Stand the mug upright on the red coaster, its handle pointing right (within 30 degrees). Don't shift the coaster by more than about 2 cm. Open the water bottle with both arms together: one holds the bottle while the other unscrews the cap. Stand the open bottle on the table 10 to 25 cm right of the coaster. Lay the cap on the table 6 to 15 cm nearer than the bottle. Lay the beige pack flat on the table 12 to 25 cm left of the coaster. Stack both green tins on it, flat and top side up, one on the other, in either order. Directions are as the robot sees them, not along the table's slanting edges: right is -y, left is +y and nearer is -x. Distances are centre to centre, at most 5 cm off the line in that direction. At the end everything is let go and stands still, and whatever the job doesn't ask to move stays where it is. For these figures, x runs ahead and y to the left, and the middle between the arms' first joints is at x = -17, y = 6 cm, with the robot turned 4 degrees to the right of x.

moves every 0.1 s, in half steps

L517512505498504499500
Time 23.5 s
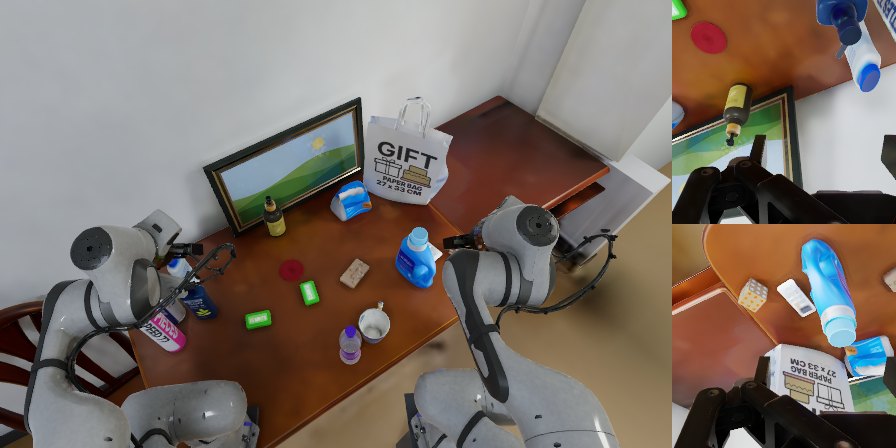C555 R573708378499589546400502494089e565663229 L394705374499587549400502494089e414662225

L536526512496506501500
L577552523490514499500
L611572534488520499500
L636588543484522498500
L645596547482522497500
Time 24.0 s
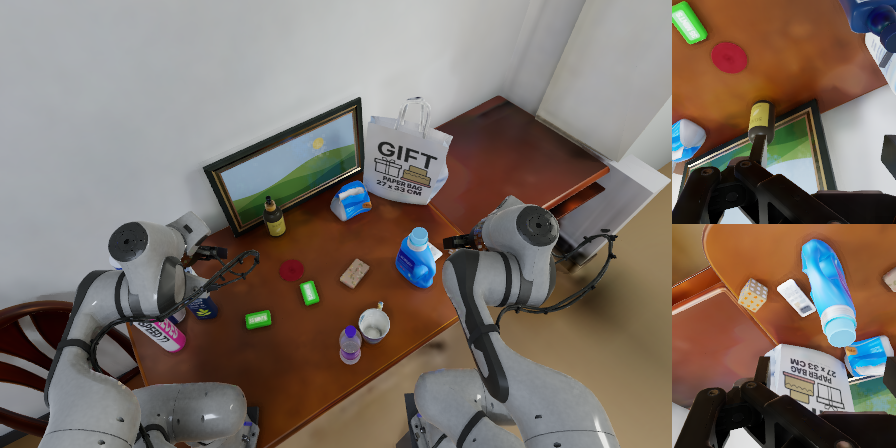C555 R573708378499589546400502494089e565663229 L409715378502590544400500505089e411657230

L646600550482522499500
L646600550482522499500
L646600550479522501500
L647598552479522501500
L649594555479522501500
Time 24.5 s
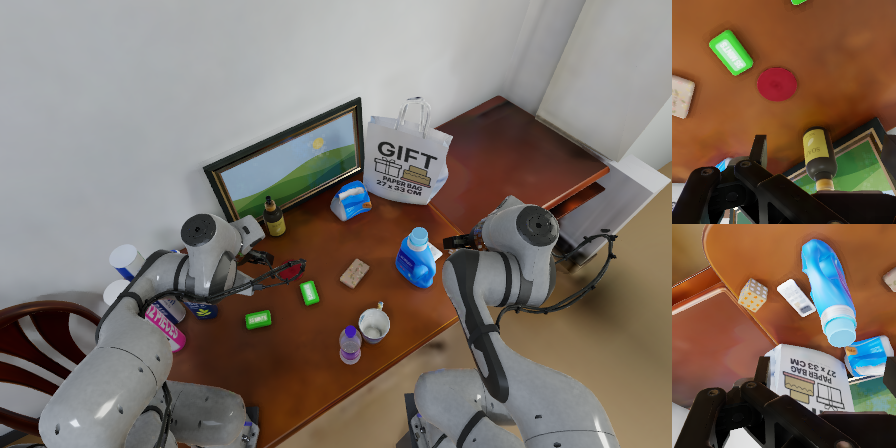C555 R573708378499589546400502494089e565663229 L434735384506594533402499521089e408643251

L652594560479522501500
L654596560479522503500
L653598562479522503500
L655600563479522503500
L655600563480522505500
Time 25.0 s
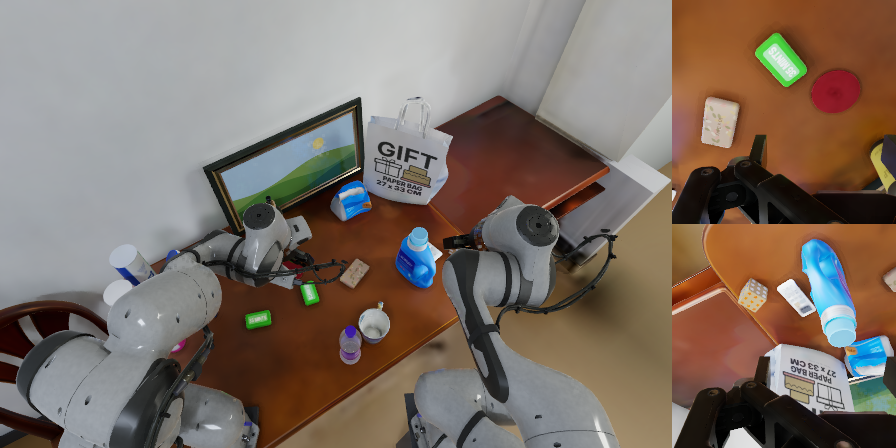C555 R573708378499589546400502494089e565663229 L460752392508598520407500537089e415636282

L653600562482522505500
L653602564481522507500
L652602566483522508500
L650604565483522510500
L646608564482522512500
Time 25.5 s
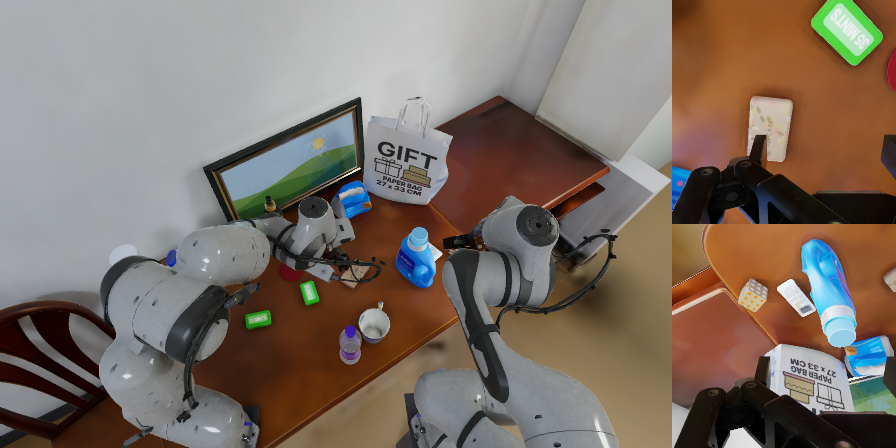C555 R573708378499589546400502494089e565663229 L487770400506599509414501552089e426642313

L643610561482522514500
L614602554484520512500
L586596544487516511500
L549564534491510510500
L522534527496506507500
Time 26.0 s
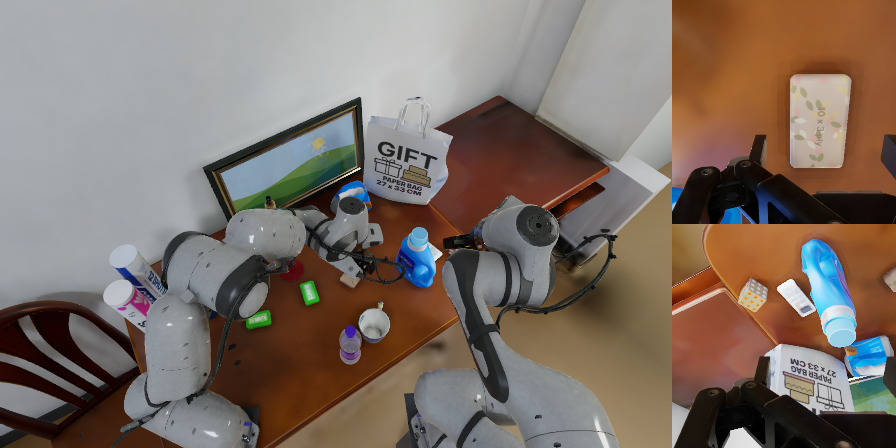C555 R573708378499589546400502494089e565663229 L505788405503600500421502561089e436656333

L507508521500502506500
L500492515500502506500
L495488509500502506500
L496490507500502506500
L497494505
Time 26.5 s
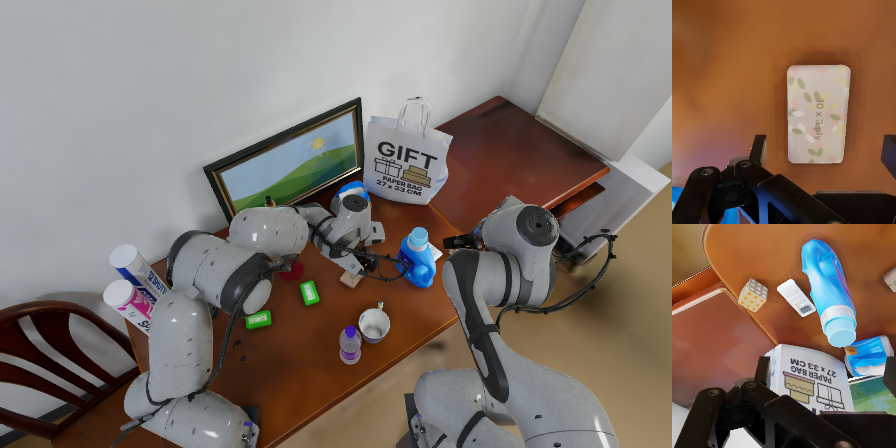C555 R573708378499589546400502494089e565663229 L505789407501600500421501562089e437658335

hold
hold
hold
hold
hold
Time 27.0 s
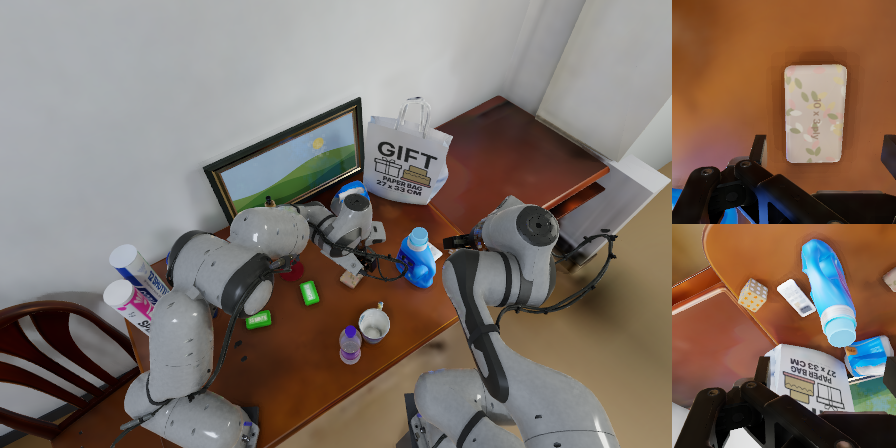C555 R573708378499589546400502494089e565663229 L505788408500600500422500562089e438658335

L499522502500496500500
L498542506500494500500
L501572504
L504594507
L511590507
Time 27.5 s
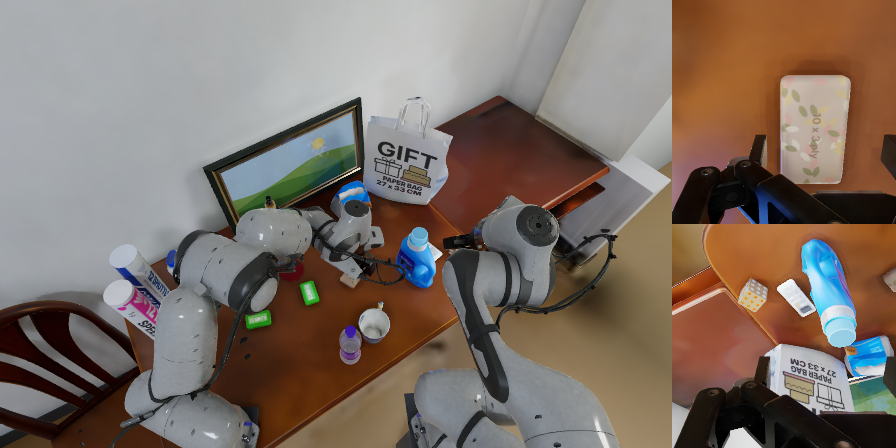C555 R573708378499589546400502494089e565663229 L504797407498600499420499560089e439661338

L512574508
L512544509
L511520511
L511504511
L509498511
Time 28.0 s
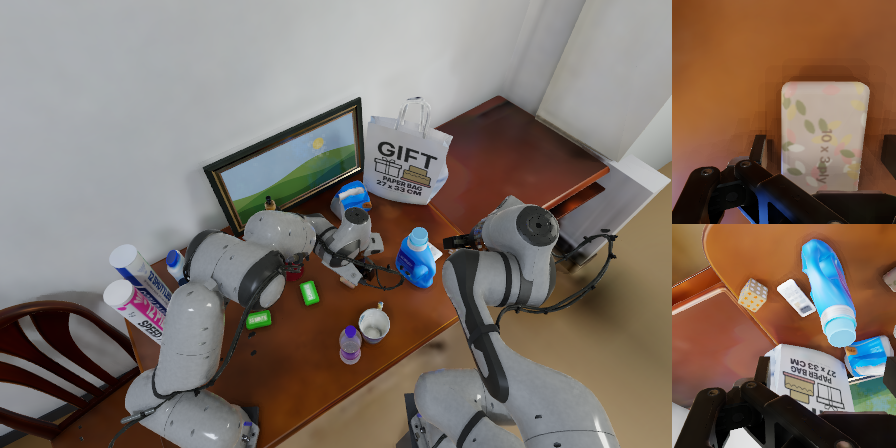C555 R573708378499589546400502494089e565663229 L504805407498600498420500560089e441666341

L508498508
L507500506
L505500503503500497460
L504500501502500499460
L501502498501500498460
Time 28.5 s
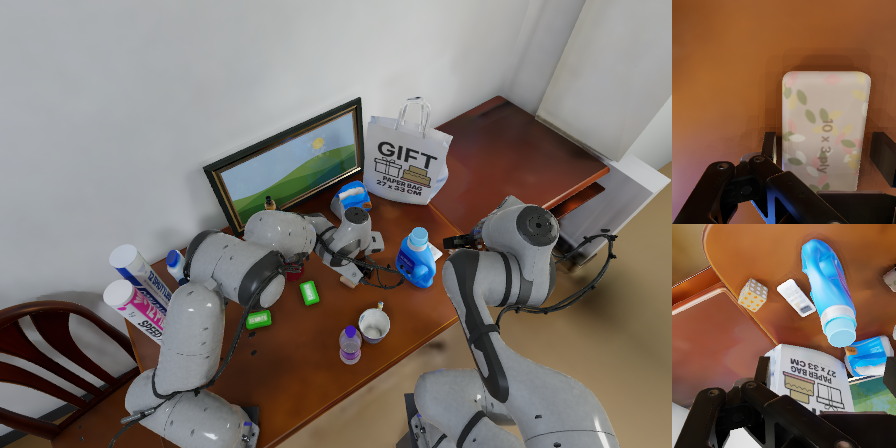C555 R573708378499589546400502494089e565663229 L505804409500600500420500560071e441666341

L499502498500500500460
L497502497500500500460
L497502497500500500460
L497486495500500500460
L497466495500500500460
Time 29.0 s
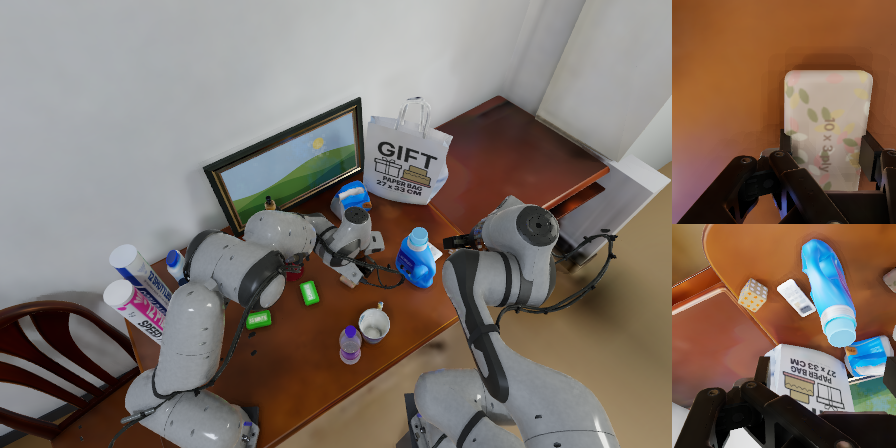C555 R573708378499589546400502494089e565663229 L505804409500600500420500560054e441666341

L470448496500498500460
L443432497500494500490
L389436495498490501490
L347446492496488501490
L319460488496488501490
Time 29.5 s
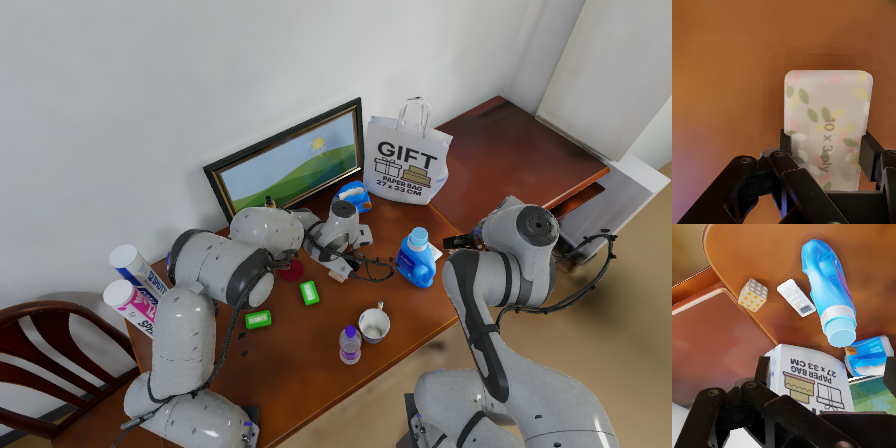C555 R573708378499589546400502494089e565663229 L492798412498600502417498556054e435660338

L314468485497490497490
L318472482497492495490
L325472480497492495490
L329472481497492495490
L333470482497492495490
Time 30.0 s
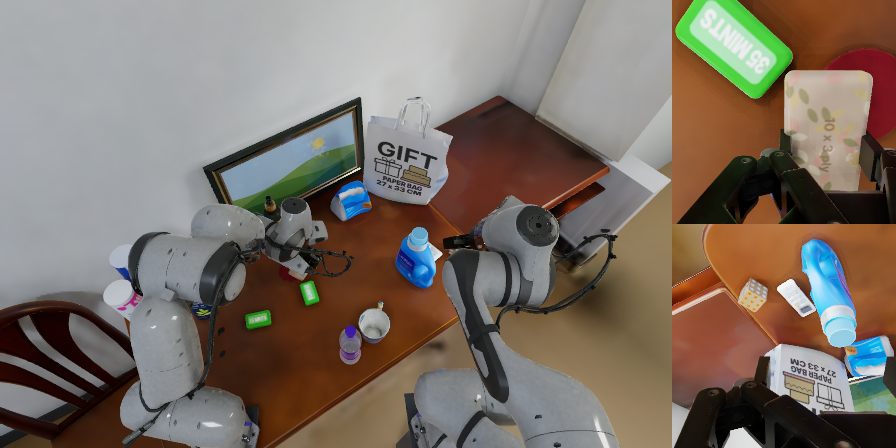C555 R573708378499589546400502494089e565663229 L457797414498600501413498549054e423653335

L334470484499492496490
L336472487499492496490
L336474487499492496490
L338476487500492494490
L354492488500492494490
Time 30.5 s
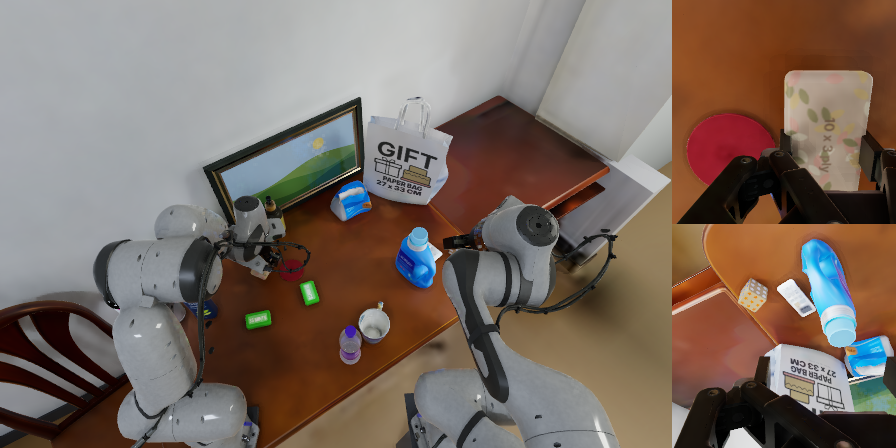C555 R573708378499589546400502494089e565663229 L424796414498600500409498542054e413650332

L372508490500492494490
L422524489500496494490
L467538491
L500540494
L512538495
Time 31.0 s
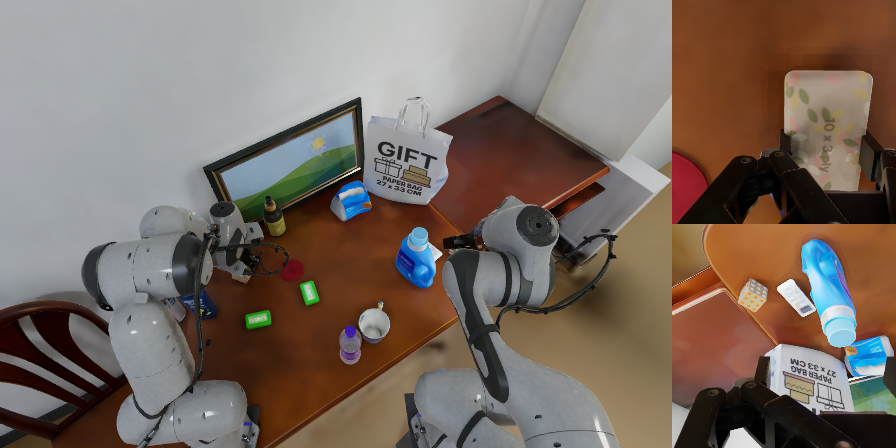C555 R573708378499589546400502494089e565663229 L410801413498600500408498538054e408651334

L511524497
L508510500
L508500502
L507494504
L505494503
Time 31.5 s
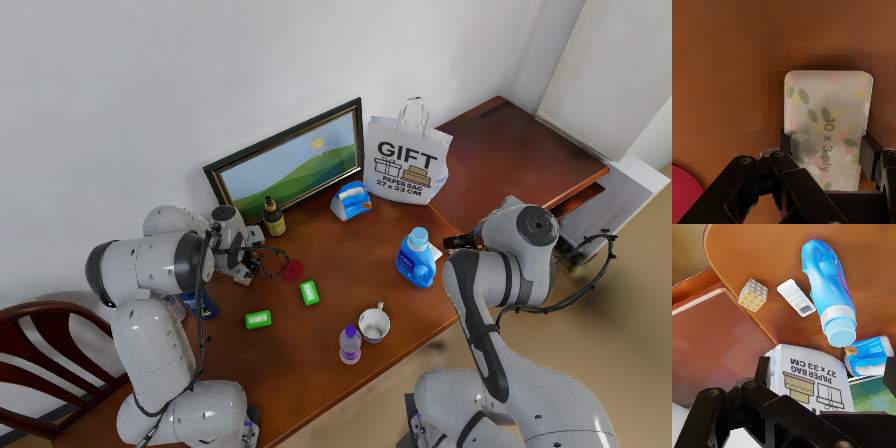C555 R573708378499589546400502494089e565663229 L410804413499600500408499538054e407653336

L505494503
L505494503
L506494502
L504496501
L502496499
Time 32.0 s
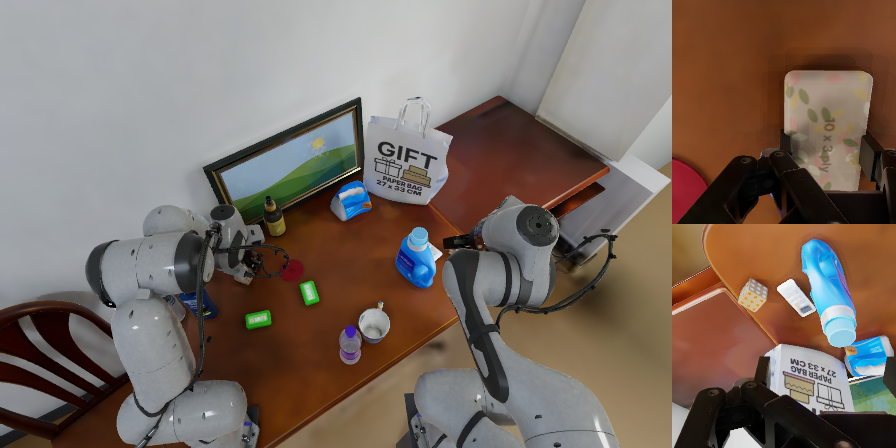C555 R573708378499589546400501494089e565663229 L411803413500600500408500540054e407653336

hold
L499498498
L499498498
L499498498
L499498498
L499498498
L499498498
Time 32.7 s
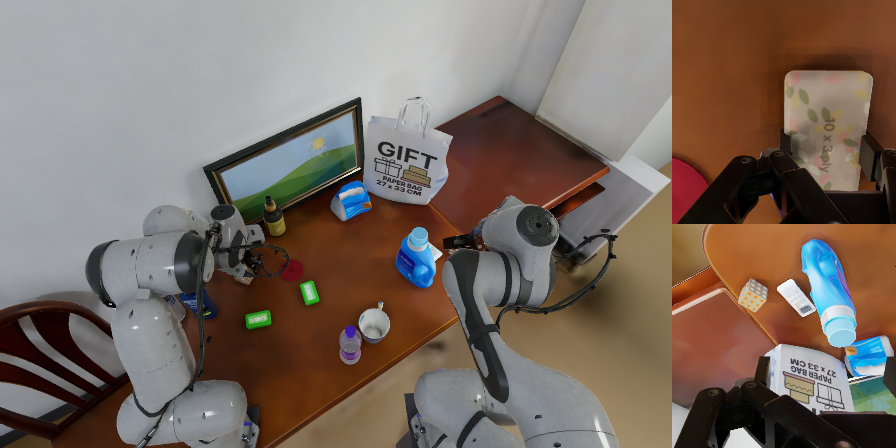C555 R573708378499589546400501494089e565663229 L411803413500600500408500540054e407653336

hold
hold
hold
L500496500499500502525
L500496500499500502525
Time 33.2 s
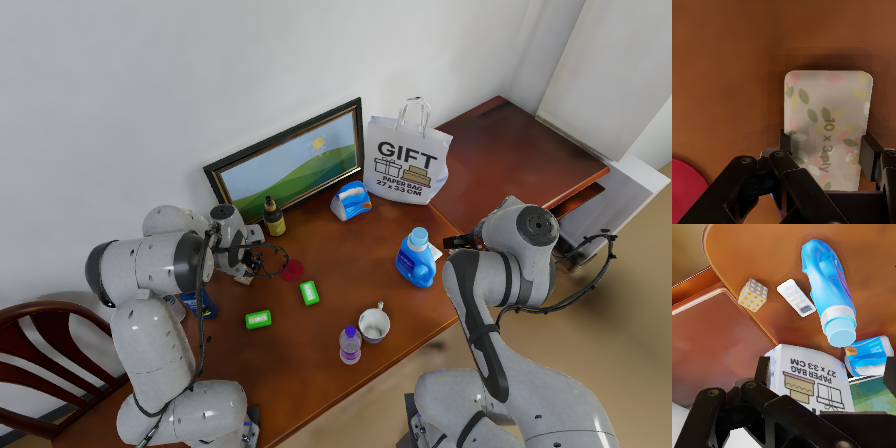C555 R573708378499589546400501494089e565663229 L411803413500600500408501539058e407653336

L500496500500500500525
L500498500502500501517
L501480498500500500510
L501460498
L512438464495524503500
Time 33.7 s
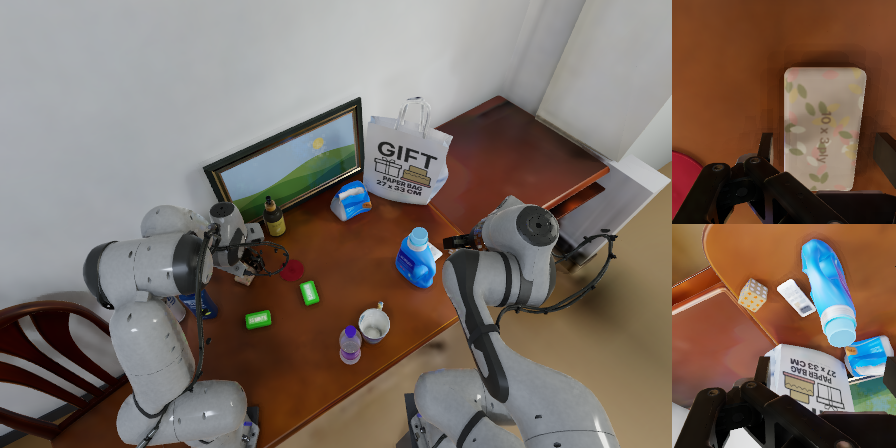C555 R573708378499589546400501494089e565663229 L411800413500600499409500541080e408651333

L523422432492548506500
L535430387489566509500
L539442355489574511500
L540454335490578514500
L540462329491578516500
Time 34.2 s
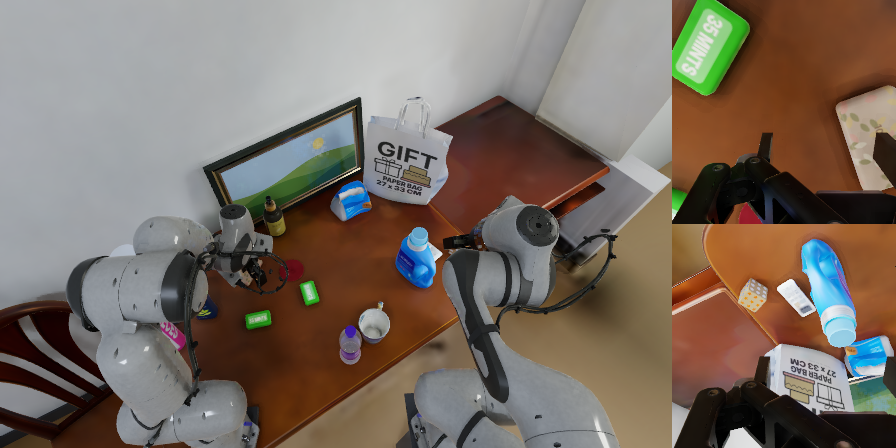C555 R573708378499589546400501494089e565663229 L420790394494600492432502573080e411642318

L540468330493580517500
L540472335495582517500
L529492369500574516500
L518508403502564515500
L506510448504542509500
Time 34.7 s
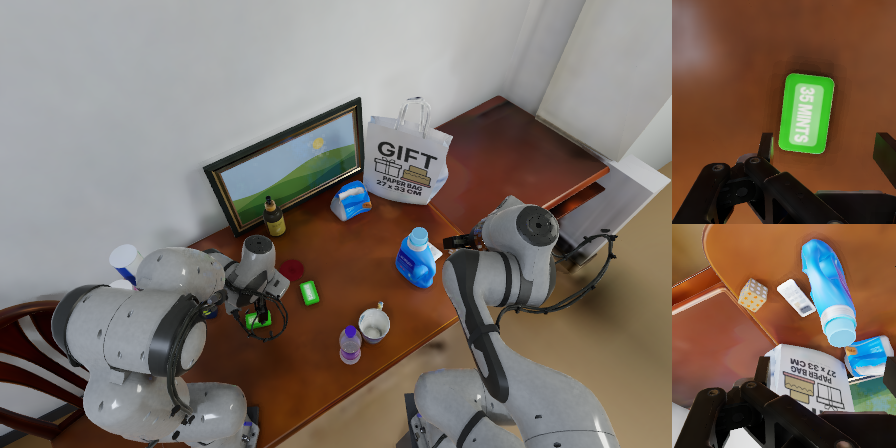C555 R573708378499589546400501494089e565663229 L427788368481598492470502595080e416637300

L501508480505526503500
L502504499504514499500
L503502505506510500500
L504500507506508500500
L504500507507506498500
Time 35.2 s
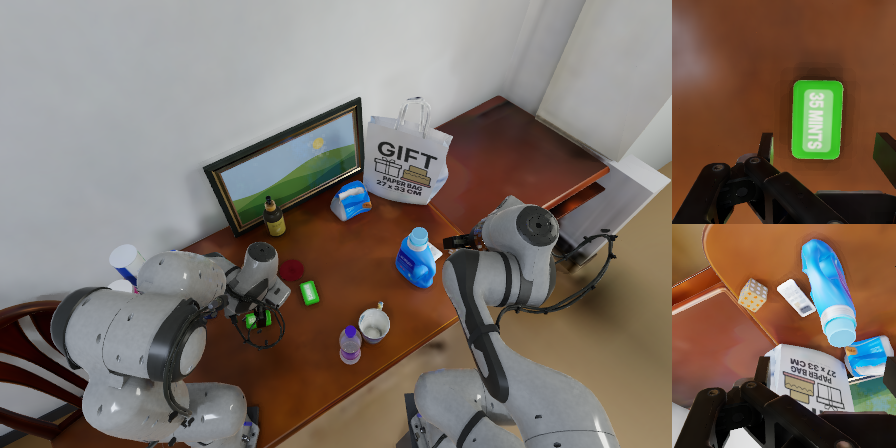C555 R573708378499589546400501494089e565663229 L427789366479598494476501597080e416636299

L503500505504504499500
hold
hold
hold
hold
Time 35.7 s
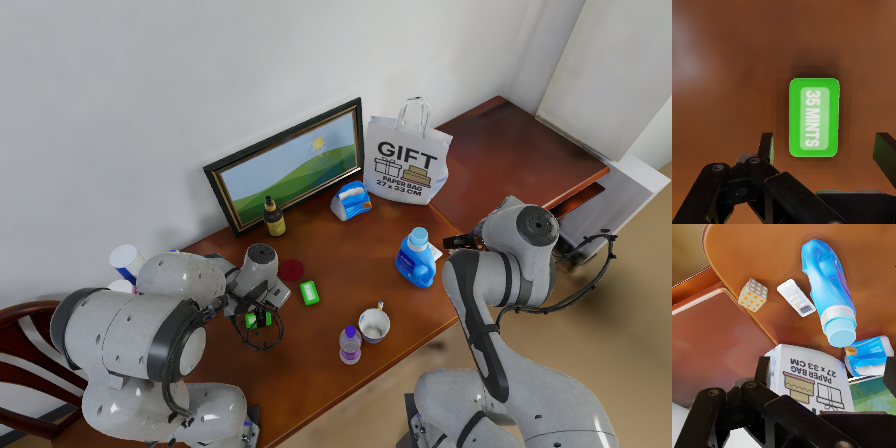C555 R573708378499589546400501494089e565663229 L427789367479598496478500598080e416636299

hold
hold
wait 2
L496522499
L492544500
L488570499
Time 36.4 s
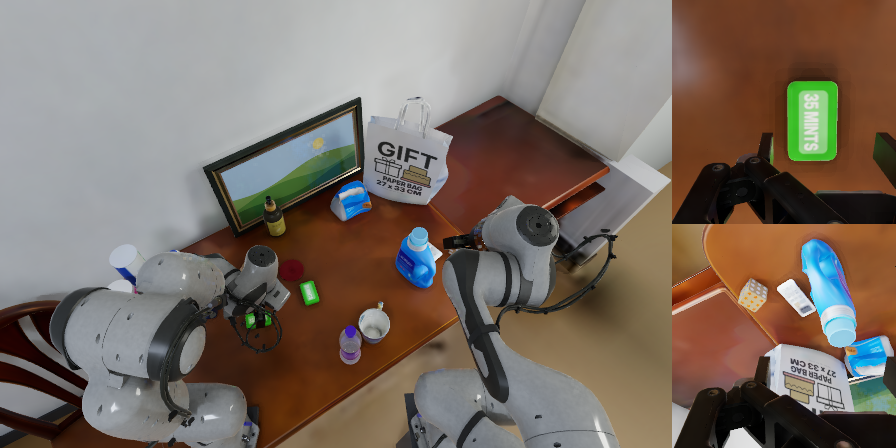C555 R573708378499589546400501494089e565663229 L426790367478598498479498598080e416637300

L486590496
L490590497495496495500
L494582500495496495500
L498558506495496495500
L501538513497496497500
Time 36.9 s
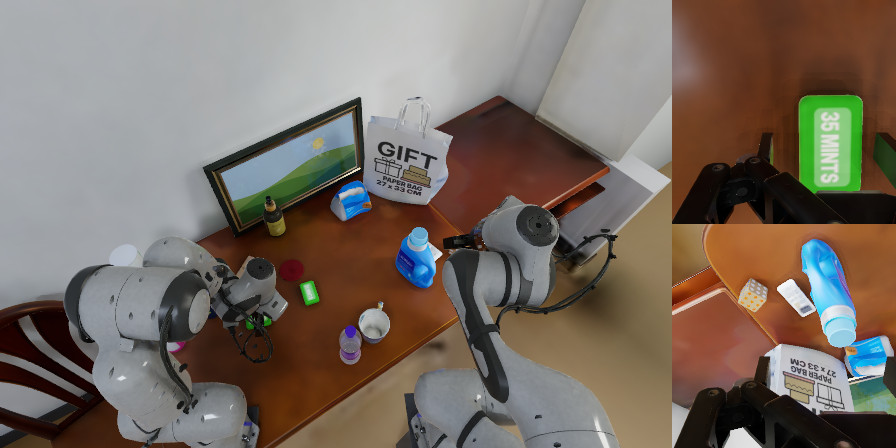C555 R573708378499589546400501494089e565663229 L424802364479598497480499598080e414640313

L502522515
L502516517
L502512515
L503514513
L501512511498496499460
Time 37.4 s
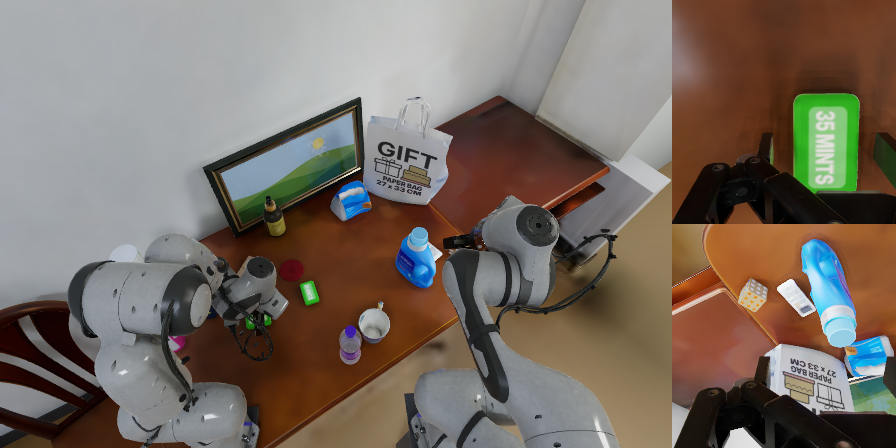C555 R573708378499589546400501494089e565663229 L424803366479598497479499598078e414641315

L502510507498498499460
L503506503498498499460
L504502499500500500460
L502498499500500500460
L502496499500500500460
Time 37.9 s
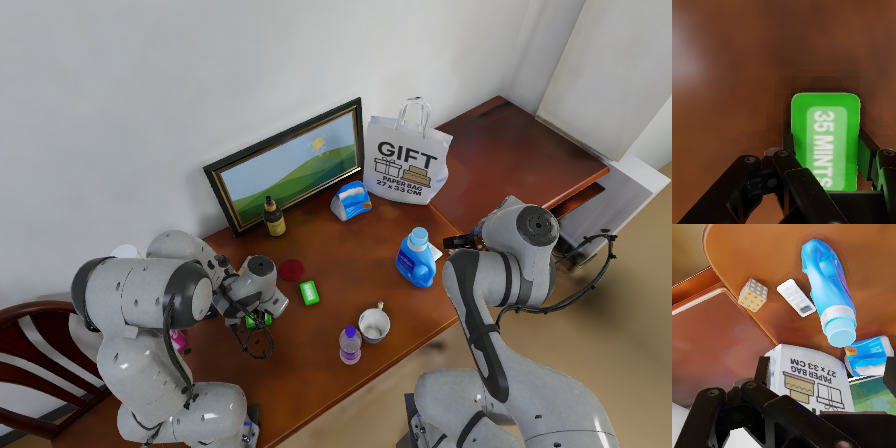C555 R573708378499589546400501494089e565663229 L424804367480598496478500598050e413642318

L501478498500500500460
L501462498500500500460
L493442517500484500490
L482424535499470502490
L465422576499452502490
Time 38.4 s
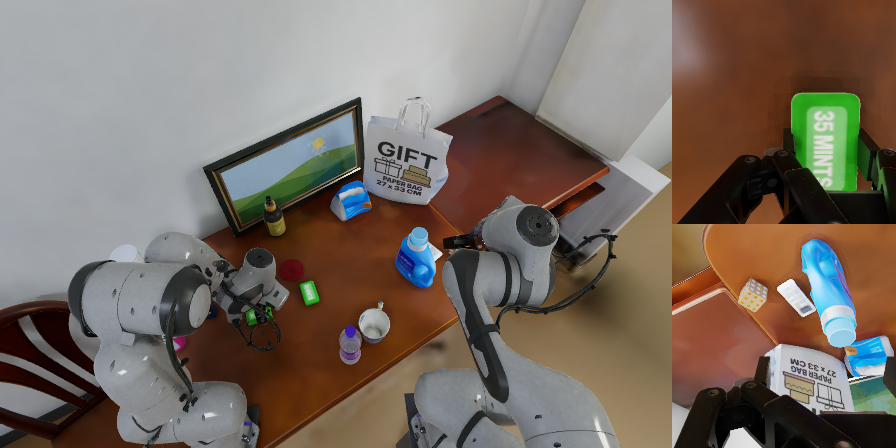C555 R573708378499589546400501494089e565663229 L424799371481598494467500594049e413641315

L456428608499440502490
L452442632498432501490
L451458642498426499490
L456476646496420499490
L462490649493418496490
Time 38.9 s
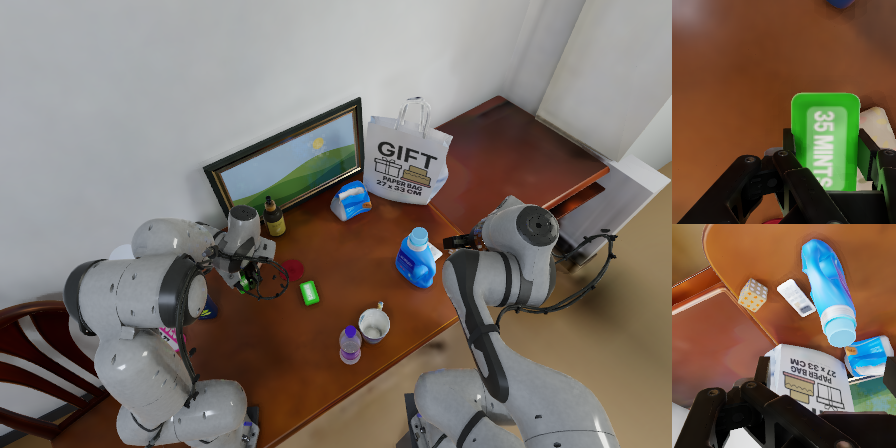C555 R573708378499589546400501494089e565663229 L414788396483598489430496571049e411643319

L472514627493422496490
L481534609493426494490
L494550567493448494490
L503556534493468496490
L509548511493484496490
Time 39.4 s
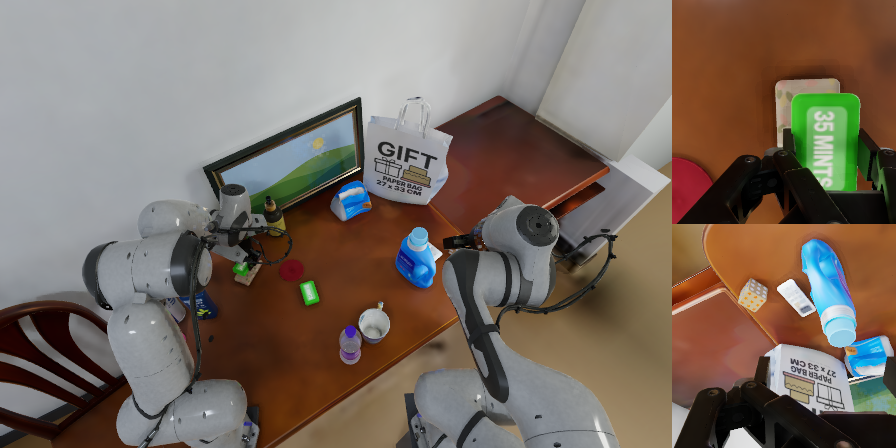C555 R573708378499589546400501494089e565663229 L409794412489598483409498542049e407651334

L512536503495492497490
L512516501497494497490
L510504503
L510496503
L510494503
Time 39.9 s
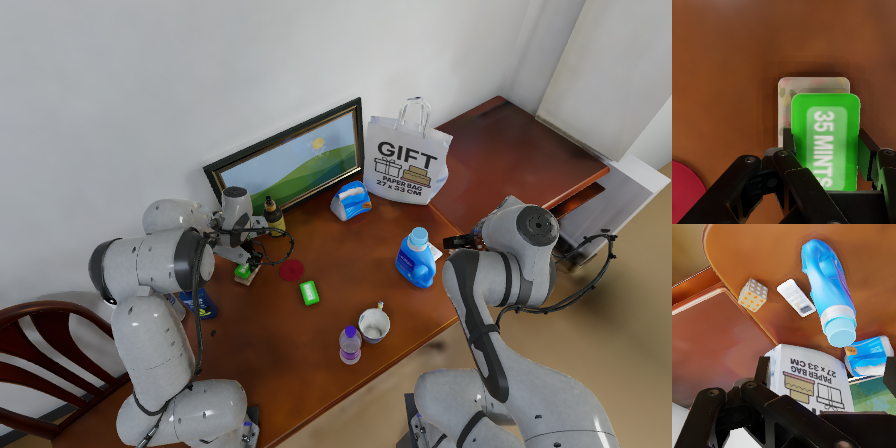C555 R573708378499589546400501494089e565663229 L409798413490598481408498540049e407654337

L508494500
L509496498
L509496498
L507496498
L504496499
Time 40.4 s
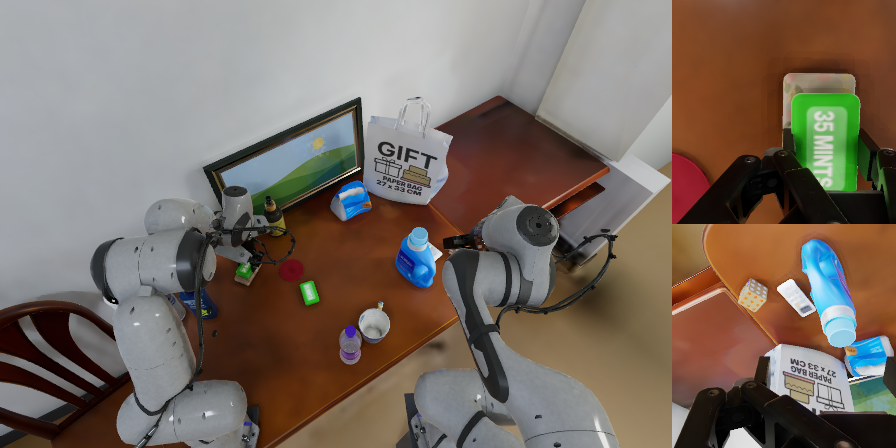C555 R573708378499589546400501494089e565663229 L411798413491598481408499538049e408654338

L501496498
L497496497
L497496497
L497496497
L499496496
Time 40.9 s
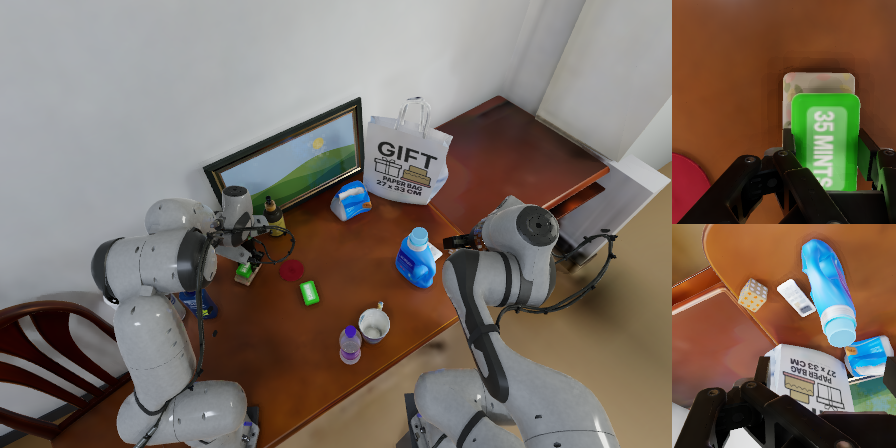C555 R573708378499589546400501494089e565663229 L411798413491598481408499539049e408654338

L499496496
L499496496
L501496498
L501496498
hold
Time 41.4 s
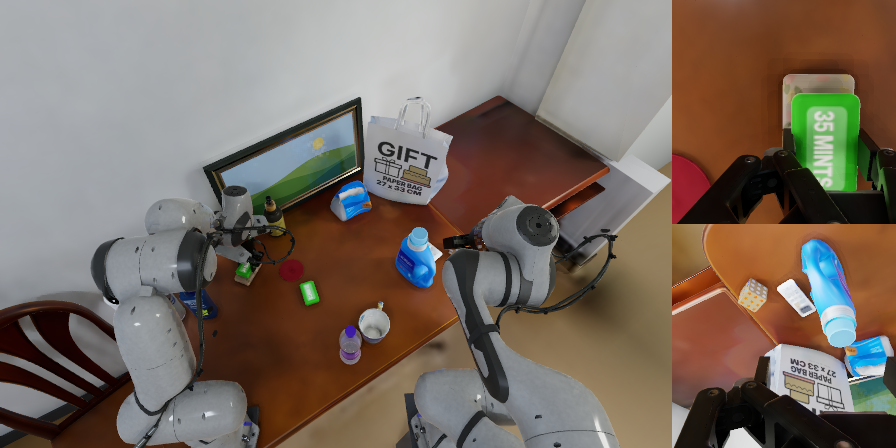C555 R573708378499589546400501494089e565663229 L410798413491598481408500539049e408654337

hold
hold
hold
hold
L501500498500500500521
L501500498500500500521
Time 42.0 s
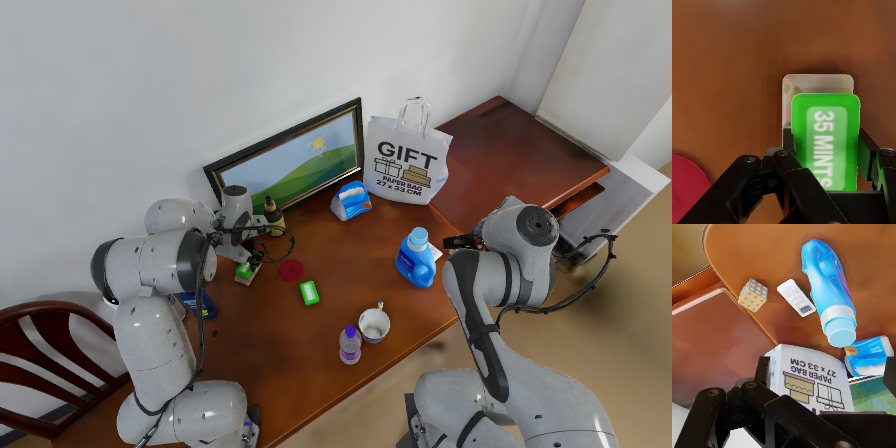C555 R573708378499589546400501494089e565663229 L410798413491598481408499539053e408654337

L501500498500500500521
L501500498500500500513
L503480503500500500505
L505462505
L536442495505484497510
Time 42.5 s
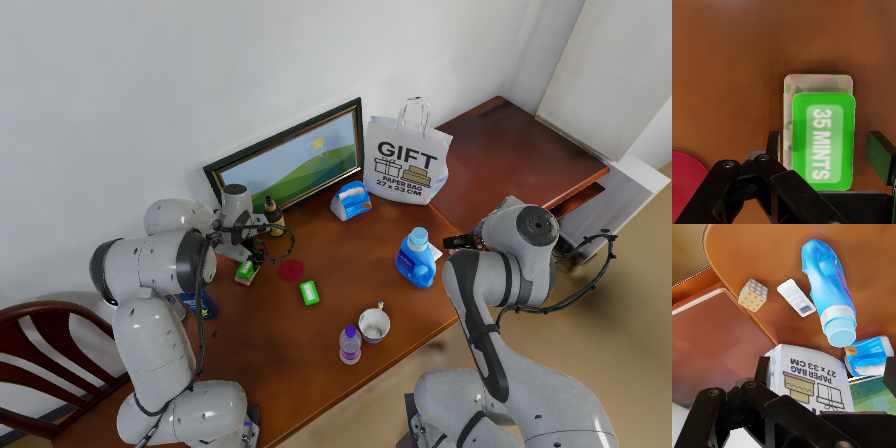C555 R573708378499589546400501494089e565663229 L411795413492598481408500538072e409653336

L568430485509468496510
L603444464513456497507
L625462443513450499500
L637478429515448500500
L640488428516448500500
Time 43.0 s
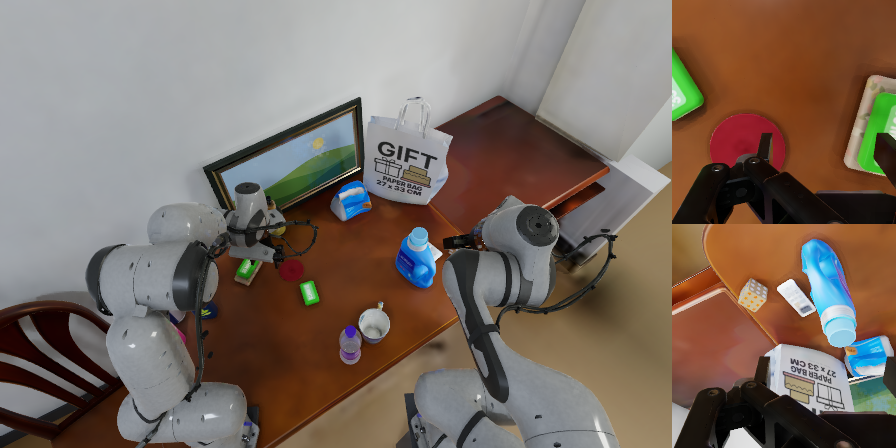C555 R573708378499589546400501494089e565663229 L432786406499599485401501515081e414646326

L635492429518446503500
L632492432518446503500
L631494436520444503500
L630498440520444503500
L602514453520448503500
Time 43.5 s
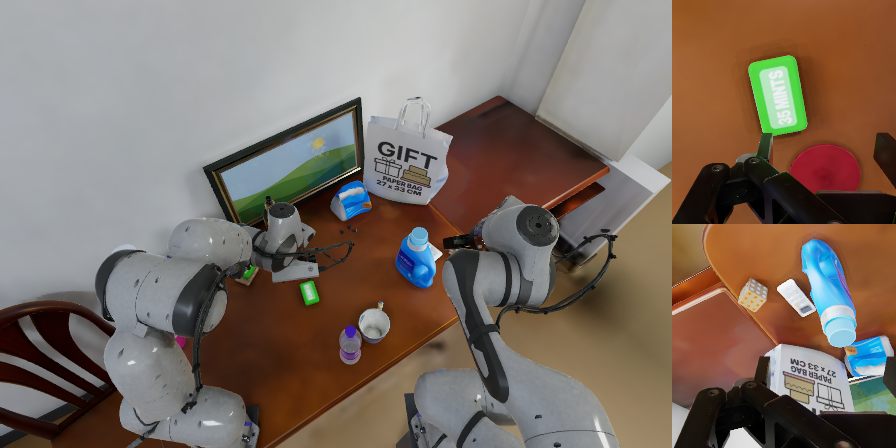C555 R573708378499589546400501494089e565663229 L459786393500600493401499483081e421643318

L575528468518454503500
L534526489514468502500
L510518503510482503500
L498512514508490502500
L497508518508494502500
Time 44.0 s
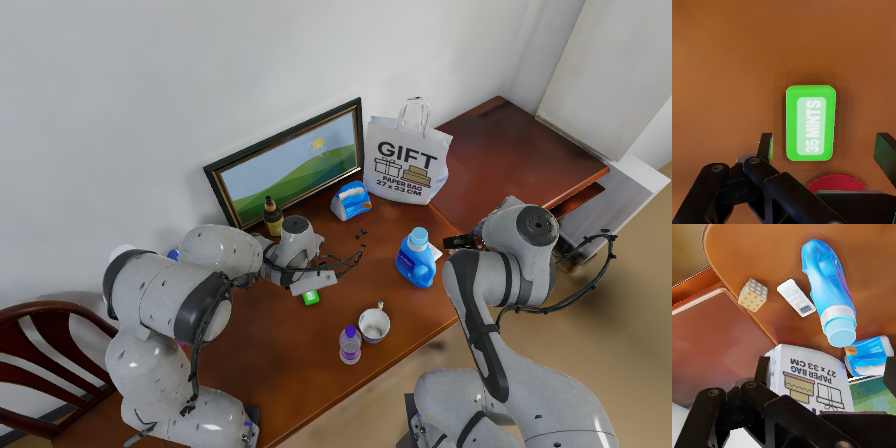C555 R573708378499589546400501494089e565663229 L466788388501600497405499468081e423642317

L499508518508496502500
L500508516508496502500
L501510513506496502500
L502510507
L503508503
